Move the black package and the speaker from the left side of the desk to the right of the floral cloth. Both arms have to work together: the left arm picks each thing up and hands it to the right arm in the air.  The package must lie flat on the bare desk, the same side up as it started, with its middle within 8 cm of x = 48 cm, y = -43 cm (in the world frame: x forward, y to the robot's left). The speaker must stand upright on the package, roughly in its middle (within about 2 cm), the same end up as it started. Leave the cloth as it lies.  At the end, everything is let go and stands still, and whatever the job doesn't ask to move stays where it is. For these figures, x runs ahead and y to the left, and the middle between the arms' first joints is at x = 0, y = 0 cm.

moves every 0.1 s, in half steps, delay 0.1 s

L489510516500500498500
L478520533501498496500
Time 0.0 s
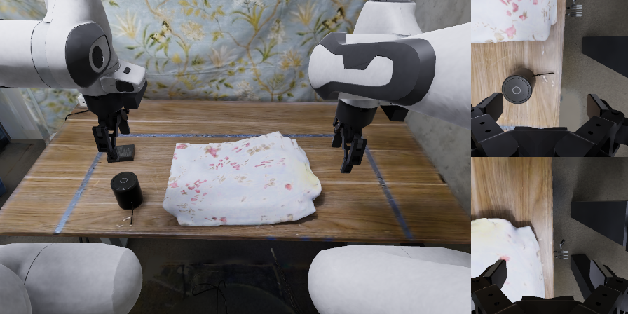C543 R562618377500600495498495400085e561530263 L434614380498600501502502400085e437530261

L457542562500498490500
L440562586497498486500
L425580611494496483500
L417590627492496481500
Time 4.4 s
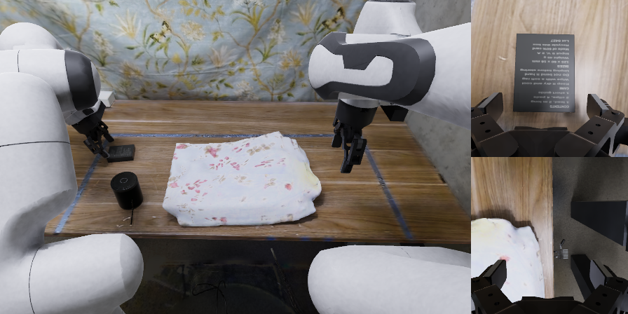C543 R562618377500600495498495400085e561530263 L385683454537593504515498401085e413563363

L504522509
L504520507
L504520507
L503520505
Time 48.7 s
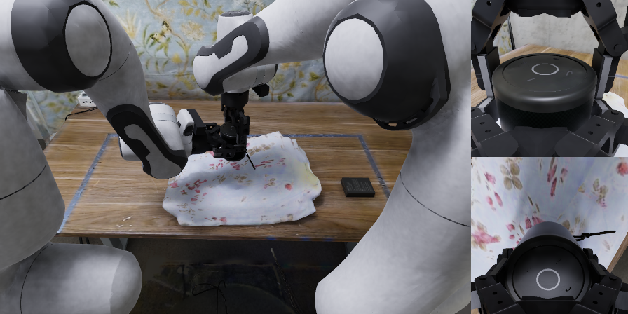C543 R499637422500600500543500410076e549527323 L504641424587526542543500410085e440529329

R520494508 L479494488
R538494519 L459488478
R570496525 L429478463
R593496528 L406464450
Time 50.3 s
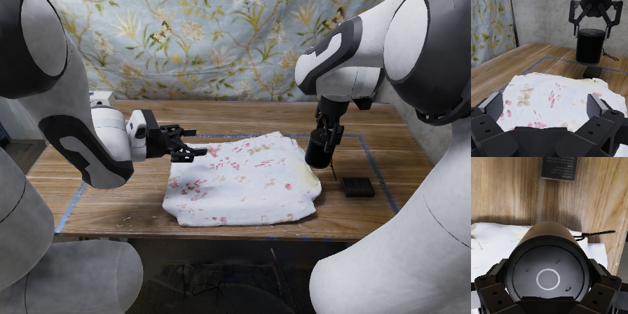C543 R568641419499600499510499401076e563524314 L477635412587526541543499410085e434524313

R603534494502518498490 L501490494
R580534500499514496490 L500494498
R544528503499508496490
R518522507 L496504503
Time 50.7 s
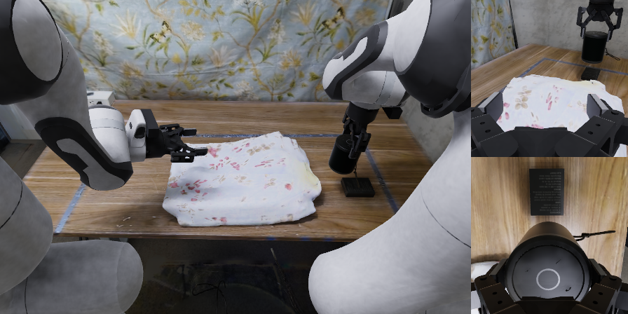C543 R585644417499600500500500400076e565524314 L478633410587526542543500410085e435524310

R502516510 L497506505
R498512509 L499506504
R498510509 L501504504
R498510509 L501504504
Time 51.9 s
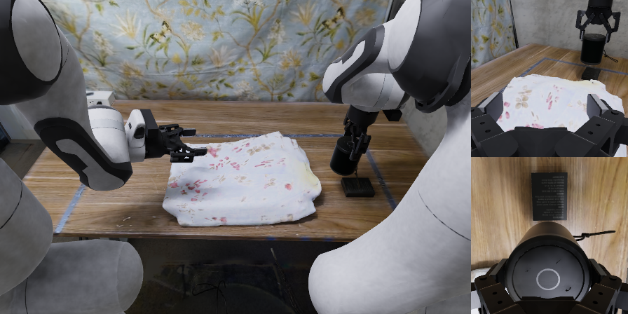C543 R586646418500600500500500400076e565525317 L478633410587526542543500410085e435524310

R503500495 L501502504
R501500496 L501500506
R501500496 L499498506
R501500496 L499498506
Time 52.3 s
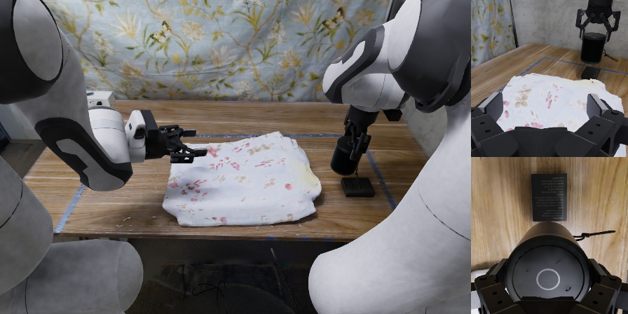C543 R586646418500600500499500400076e565525317 L478633410587526542543499410085e435524311

L501498504
hold
hold
hold
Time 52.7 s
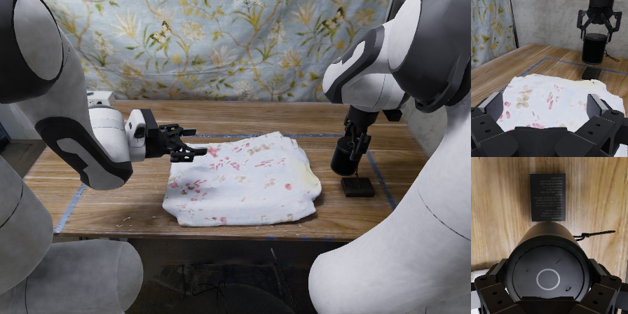C543 R587647418500600499499499400076e565525318 L478633411587526542543500410085e435524311

hold
R519506502
R536514505
R561526508
R580536514
R571534516
R566546521502494502490
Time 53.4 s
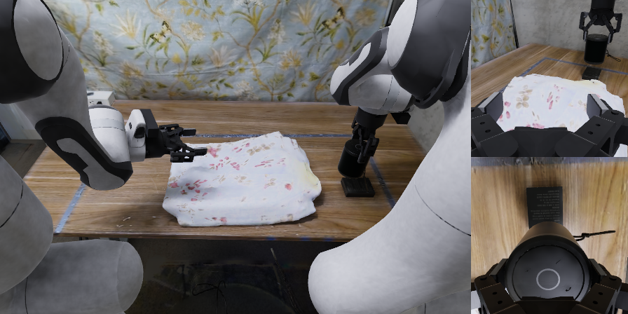C543 R594649417501600498497498400076e566526320 L478633411587526542543500410085e435524311

R551552522503494504490
R535546523505496505490
R520550520505496505490
R510546518505496505490
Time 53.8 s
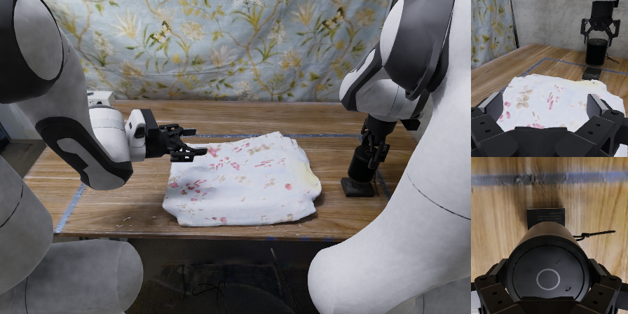C543 R603655418502600497498497400076e568528327 L478633411587526542544500410085e435524311

R501542516505496505490
R499534515505498505490
R497528515505498505490
R497524515507498505490
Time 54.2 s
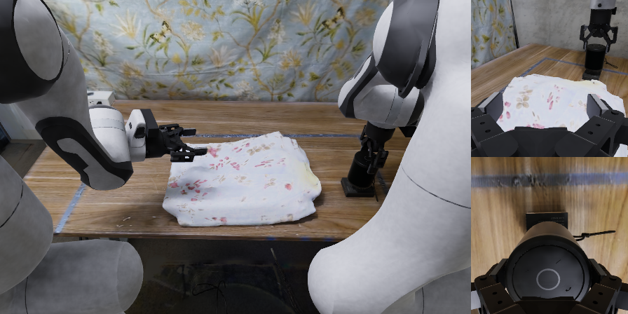C543 R604661418502600496499496400076e568530331 L478633411587526542544500410085e435524311

R497522515507496505490
R495522513507496505490
R494524511507496505490
R494522511507498505490
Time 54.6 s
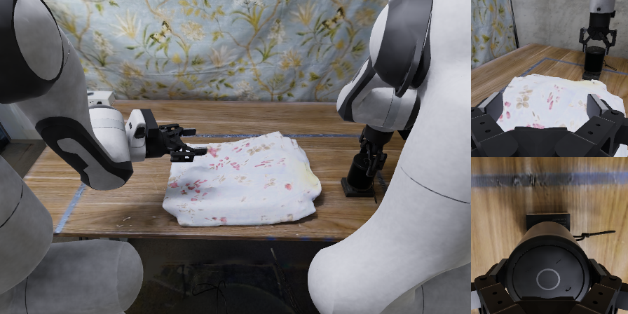C543 R604664419502600497499497400076e568531333 L478633411587526542544500410085e435524311

R496518511505498505490
R496512509505498505490
R496508509505498505490
R496508509505498505490
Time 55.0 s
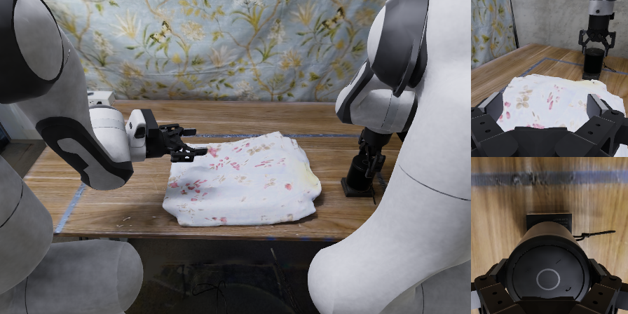C543 R604666419502600497499497400076e568532335 L478633411587526542543500410085e435524311

R496508509505498505490
R496508509505498505490
R498508509505498505490
R499506506
R499506504
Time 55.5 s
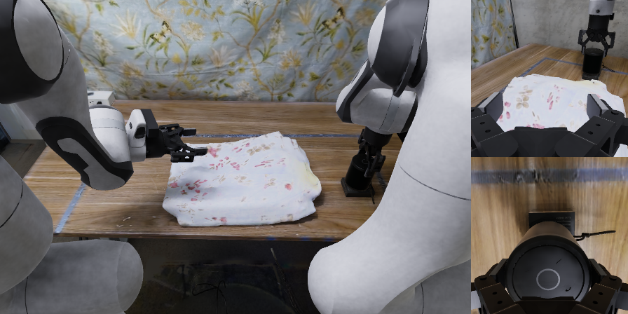C543 R604666420500600499499499400076e568532335 L478633411587526542543500410085e435524311

R498506500
R498506500
R498506500
R498506500500500500514
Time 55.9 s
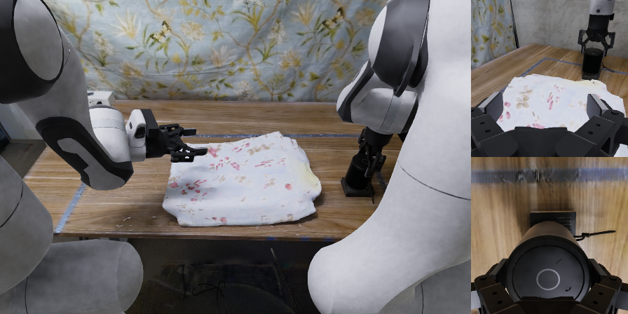C543 R604666420499600499500499400076e568532335 L478633411587526542543500410085e435524311

R498506500500500498509
R498506500500500498509
R498506500500500500507
hold
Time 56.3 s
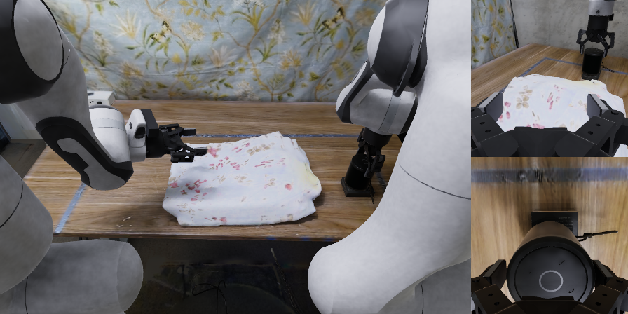C543 R603667421500600500500500400085e568532335 L478633411587526542543500410085e435524311

R501496496
R504490497
R504490497
R504490497
R501490496
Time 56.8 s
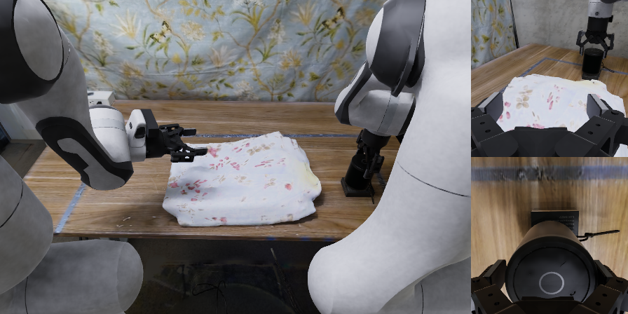C543 R603668421500600499500499400085e568533336 L478633411587526542543500410085e435524311

R501492496
R498474492
R496458489
R494430491
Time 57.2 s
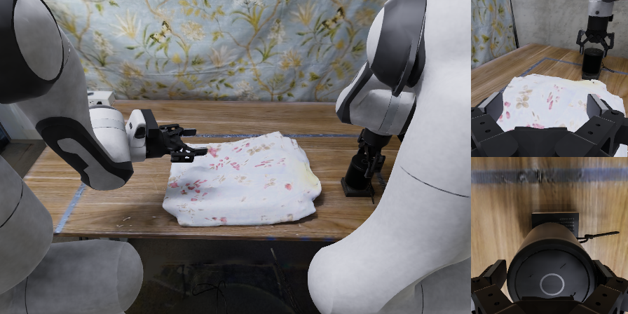C543 R604667421499600500499500400085e568532335 L478633411587526542543500410085e435524311

R496410491
R498388492
R501374494
R501384494497500495500
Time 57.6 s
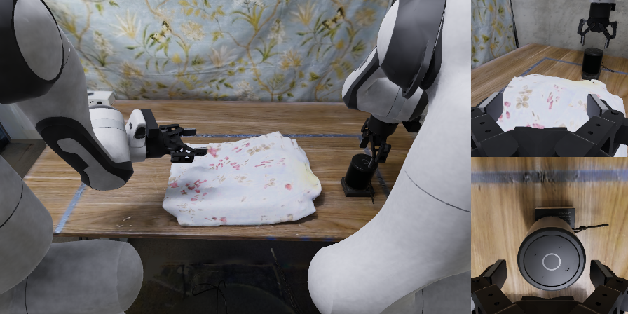C543 R603654421497600500500500400085e568529328 L478633411587526542543500410085e435524311

R501398494497502495500
R500438492496502493500
R502474491496502493500
R504498491494502493500
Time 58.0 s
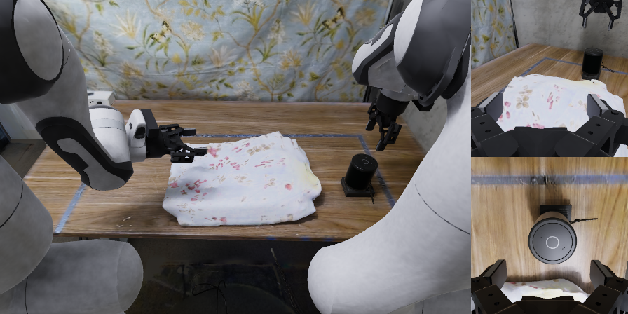C543 R603639421496600502501502400085e568526319 L478633411587526542543500410085e435524311

R502510491494504493500
R502510491494504493500
R505510493494502493500
R503510493495502495500
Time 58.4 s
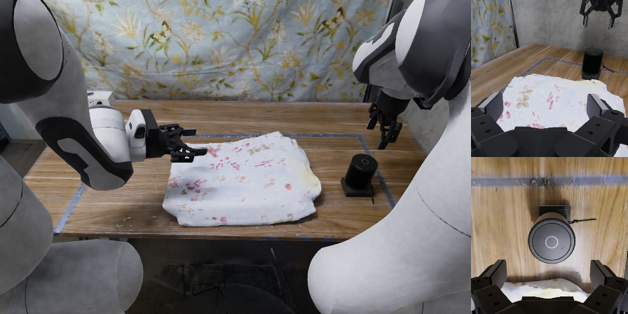C543 R603638421498600501501501400085e568525318 L478633411587526542544500410085e435524311

R501510496
R502508498
R502506500
hold
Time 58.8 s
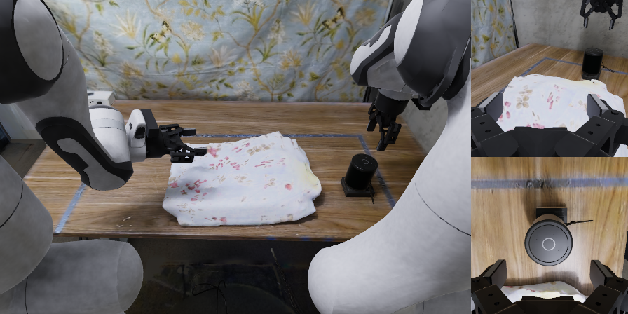C543 R603639420499600499500499400085e568525319 L478633411587526542544500410085e435524311

hold
hold
hold
hold
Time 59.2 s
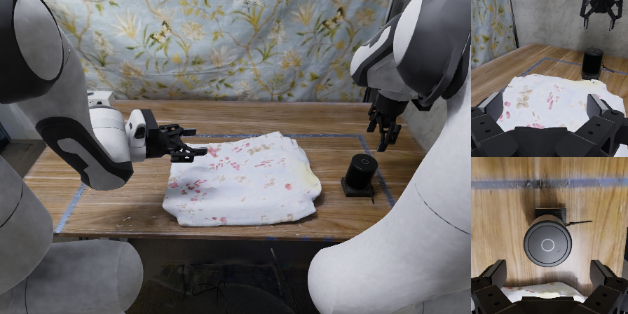C543 R604640420499600499500499400085e568526319 L478633411587526542543500410085e435524311

hold
hold
hold
hold
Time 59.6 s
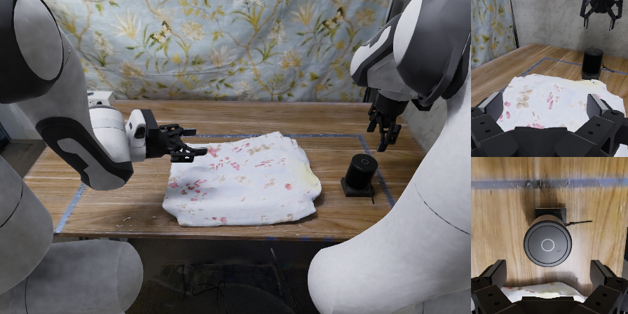C543 R604640420499600499500499400085e568526319 L478633411587526542543500410085e435524311

hold
hold
hold
hold
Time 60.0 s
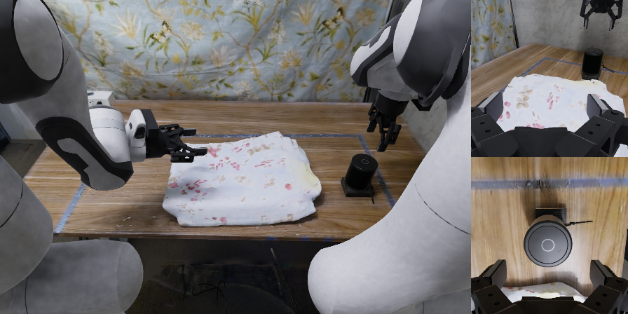C543 R604640420499600499500499400085e568526319 L478633411587526542543500410085e435524311

hold
hold
hold
hold
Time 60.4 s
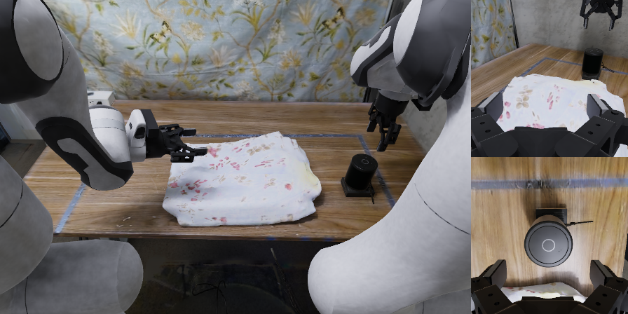C543 R604640420499600499500499400085e568526319 L478633411587526542543500410085e435524311

done
